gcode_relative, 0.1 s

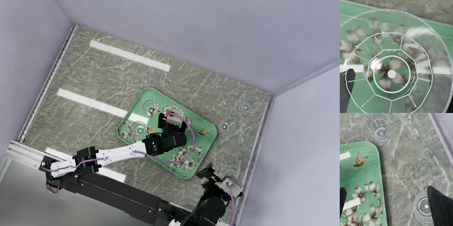R 269 -369 286, 86 -26 -44, -31 -95 -6, 86. L 425 -136 73, 86 1 -51, 5 -100 6, 77. Camera 281 -163 1121, 16 6 -99, 35 -94 0

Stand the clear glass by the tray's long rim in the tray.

T2 G91 G1 X0.0 Y0.0 Z-1.4 A0.0 B0.0 C0.0 S35.8
